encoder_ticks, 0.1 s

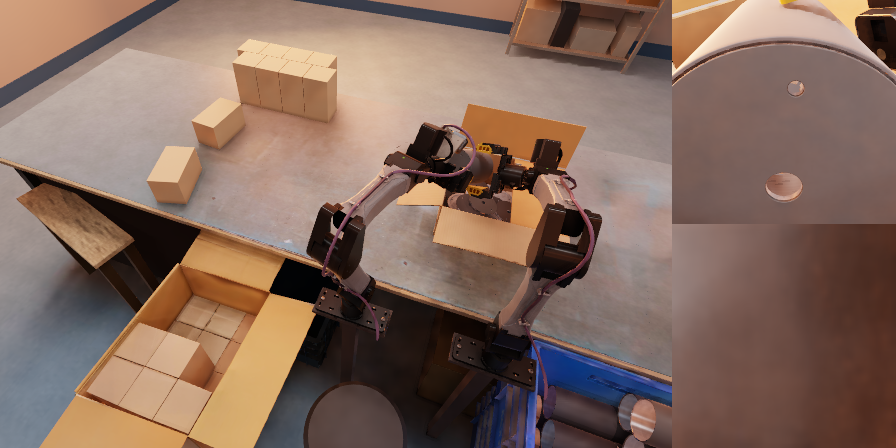R joints 4 99 79 -22 -66 83, 403 -11 255, 23 94 -26, -57 -9 -82, 92. L joints -18 68 65 -28 11 3, 344 48 285, 75 -43 -50, -47 -88 6, 93. Camera -488 50 975, 60 23 -77, 36 -93 0
2089,3172,2946,1795,1292,2989,92,1845,2819,2790,1728,2171,2077,93

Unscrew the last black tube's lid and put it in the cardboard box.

2089,3172,2946,1795,1292,2989,60,1845,2827,2796,1734,2169,2074,93
